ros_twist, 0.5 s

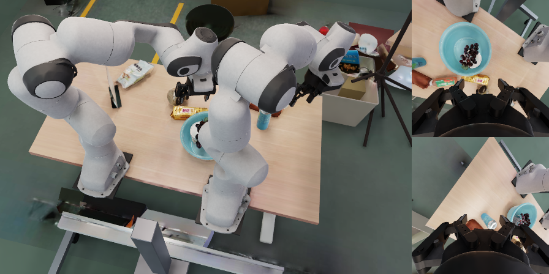R 349 -435 218, -24 19 -95, -63 71 31, 85. L 244 -46 227, -3 14 -99, -46 88 14, 85. Camera -536 -319 1303, 50 14 -85, 28 -96 0

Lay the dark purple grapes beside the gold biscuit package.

right_twist: {linear: {x: 0.001, y: 0.002, z: 0.001}, angular: {x: 0.01, y: 0.00, z: 0.00}}
right_gripper: {position: 0.085}
left_twist: {linear: {x: -0.038, y: -0.114, z: -0.053}, angular: {x: 0.04, y: 0.08, z: -0.41}}
left_gripper: {position: 0.085}
